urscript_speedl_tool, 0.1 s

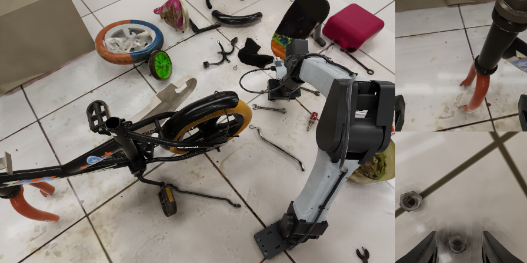R 285 683 455, -2 97 25, 100 0 5, 38. L -406 398 -19, -37 54 75, 89 0 45, 98. Camera 702, 0 91 42, 100 0 0

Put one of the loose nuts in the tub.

speedl(in_tool([0.000, 0.000, 0.000, 0.00, 0.00, 0.00]), a=5) # right
rq_move(158) # right
speedl(in_tool([0.000, 0.000, 0.000, 0.00, 0.00, 0.00]), a=5) # left
rq_move(0) # left
